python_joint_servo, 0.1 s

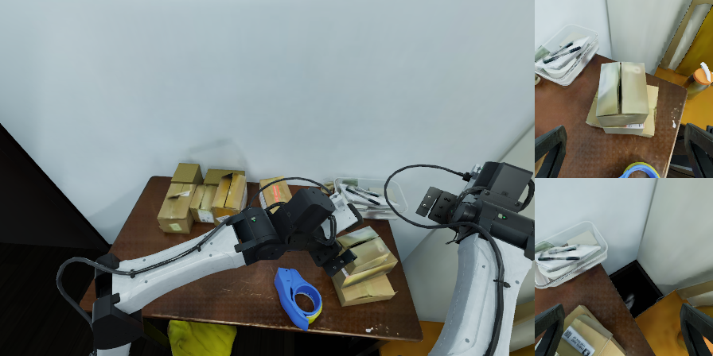R joints -30 78 93 -58 2 2, 313 -479 327, 61 -40 -68, -54 -84 1, 97. L joints -64 115 119 -40 1 0, 250 -218 290, 35 -73 -59, -90 -44 1, 97. Camera -51 -66 791, 69 3 -72, 6 -100 1
right.servo_j([-0.531, 1.366, 1.625, -1.007, 0.038, 0.027])
right.gripper.move(0.097)
left.servo_j([-1.112, 2.005, 2.077, -0.703, 0.015, -0.001])
left.gripper.move(0.097)

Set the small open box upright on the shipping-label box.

right.gripper.move(0.098)
left.servo_j([-1.105, 2.005, 2.059, -0.707, 0.022, 0.013])
left.gripper.move(0.098)
